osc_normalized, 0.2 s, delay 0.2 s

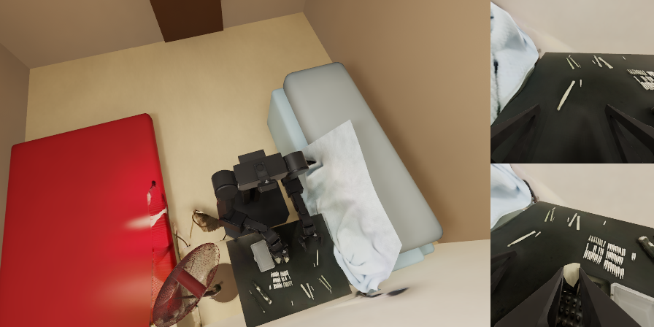R 446 33 80, 79 33 -52, 37 -93 -3, 24. L 440 224 53, 93 -1 -37, -1 -100 -1, 99. Camera 384 -202 1591, -37 11 -92, 30 96 0

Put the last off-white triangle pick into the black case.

[0.001, 0.001, -0.009, 0.000, 0.000, 0.000, 0.58, 0.000, 0.000, 0.000, 0.000, 0.000, 0.000, -0.98]
